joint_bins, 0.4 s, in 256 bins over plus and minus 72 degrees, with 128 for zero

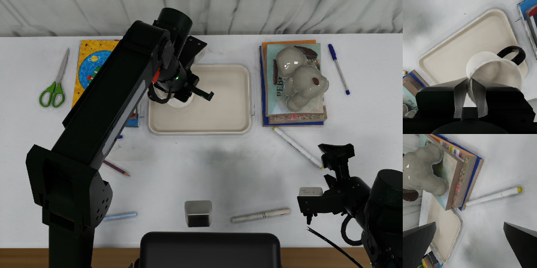R joints -7 59 25 -11 -15 -116, 289 -238 129, 68 23 -70, -62 -33 -71, 83. L joints -21 134 119 -68 8 9, 444 65 120, 7 -18 -98, 50 85 -13, 7. Camera 156 9 843, 26 2 -97, 2 -100 -1

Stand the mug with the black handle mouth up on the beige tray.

132 117 115 145 149 140 255 121 145 151 117 102 148 0
